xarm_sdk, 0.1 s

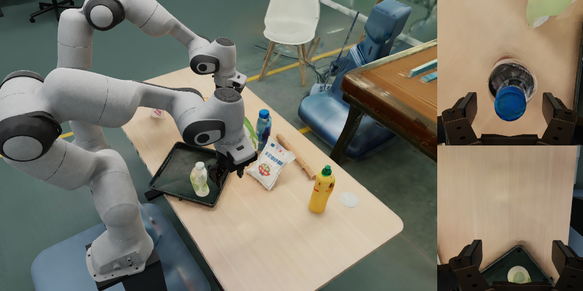R 339 -316 266, 4 0 -100, -100 -7 -4, 66. L 555 114 156, 0 -1 -100, -73 -68 1, 62. Camera -35 -959 1121, 33 64 -69, 88 -47 0
right.set_servo_cartesian([339.2, -315.9, 265.8, -177.9, -0.2, -86.2])
right.set_gripper_position(660)
left.set_servo_cartesian([554.8, 114.5, 155.6, 179.5, -0.3, -47.1])
left.set_gripper_position(617)

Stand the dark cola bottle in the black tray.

right.set_servo_cartesian([345.4, -335.0, 270.0, -180.1, -0.1, -85.3])
right.set_gripper_position(657)
left.set_servo_cartesian([553.6, 115.1, 158.4, 179.7, -0.2, -47.1])
left.set_gripper_position(616)
